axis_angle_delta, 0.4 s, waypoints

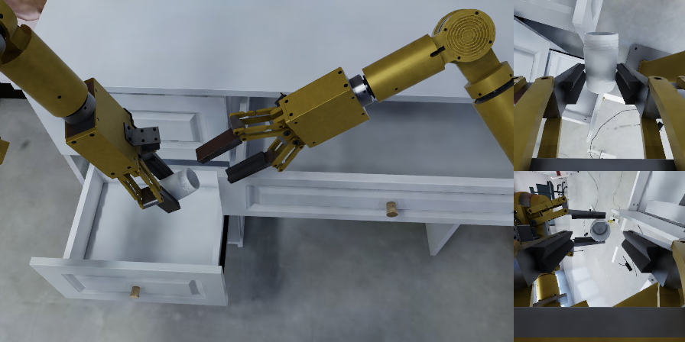R 391 61 59, -23 84 -49, 14 -47 -87, 66. L 372 138 12, 8 -29 -95, -96 -27 0, 40. Camera 9 -16 649, 54 3 -84, 5 -100 0

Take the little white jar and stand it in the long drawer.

right position: -1.2 5.4 -3.2; rotation: -0.57 0.56 -0.60 0.9; gripper: 6.6
left position: 0.0 0.0 0.0; gripper: 0.0
